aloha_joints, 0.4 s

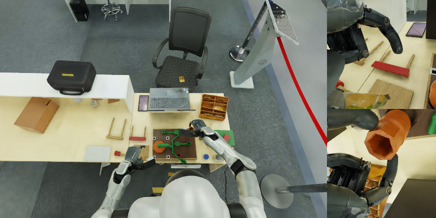R joints -59 -23 62 -69 16 17 29, 501 -158 138, 3 21 -98, 98 18 7, 37, tips 27 107 127, 18 151 137, 2 107 74, -20 110 78, -39 109 74. L joints -5 17 -19 -119 -51 -28 17, 342 173 180, 17 -35 -92, -98 -7 -16, 56, tips 55 -101 121, 63 -164 129, 28 -105 68, 7 -114 72, -12 -119 68. Camera 79 48 1291, 46 -1 -89, -4 -100 -1
[-0.082, 0.290, -0.327, -2.081, -0.882, -0.490, 0.295, 0.59, 0.055, -0.101, 0.121, 0.063, -0.164, 0.129, 0.028, -0.105, 0.068, 0.007, -0.114, 0.072, -0.012, -0.119, 0.068, -1.026, -0.401, 1.081, -1.208, 0.278, 0.297, 0.514, 0.40, 0.027, 0.107, 0.127, 0.018, 0.151, 0.137, 0.002, 0.107, 0.074, -0.020, 0.110, 0.078, -0.039, 0.109, 0.074]

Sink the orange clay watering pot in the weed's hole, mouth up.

[-0.082, 0.290, -0.327, -2.081, -0.882, -0.490, 0.295, 0.61, 0.055, -0.101, 0.121, 0.063, -0.164, 0.129, 0.028, -0.105, 0.068, 0.007, -0.114, 0.072, -0.012, -0.119, 0.068, -1.010, -0.379, 1.062, -1.174, 0.323, 0.302, 0.485, 0.00, 0.027, 0.107, 0.127, 0.018, 0.151, 0.137, 0.002, 0.107, 0.074, -0.020, 0.110, 0.078, -0.039, 0.109, 0.074]
